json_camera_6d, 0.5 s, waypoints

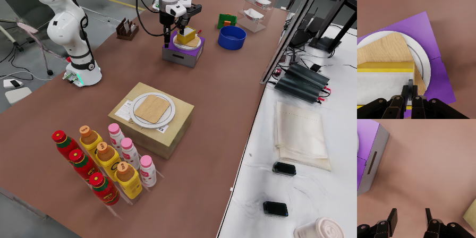R -66 -411 1041, -6 59 81, 8 81 -58, 47. L 20 -555 1218, -5 60 80, -66 58 -48, 6. Camera 841, 6 -59 -80
{"right": {"position": [-0.066, -0.411, 1.041], "rotation": [0.995, -0.024, 0.097, 0.077, 0.810, -0.582], "gripper": 0.047}, "left": {"position": [0.020, -0.555, 1.218], "rotation": [0.750, 0.551, -0.365, -0.659, 0.581, -0.477], "gripper": 0.006}}

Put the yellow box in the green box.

{"right": {"position": [-0.063, -0.416, 1.047], "rotation": [0.997, 0.009, 0.073, 0.036, 0.810, -0.585], "gripper": 0.047}, "left": {"position": [0.060, -0.615, 1.228], "rotation": [0.627, 0.648, -0.432, -0.777, 0.478, -0.410], "gripper": 0.000}}
